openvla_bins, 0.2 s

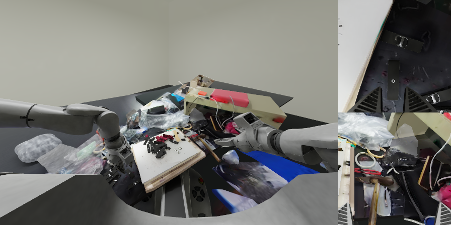R 296 119 489, -1 17 99, 88 -46 8, 119. L -232 307 521, 1 85 52, -59 42 -69, 31. Base. Camera 573, 0 -86 -51

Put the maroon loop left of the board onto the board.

128 128 128 128 128 128 253 118 112 143 136 122 117 68 128 128 128
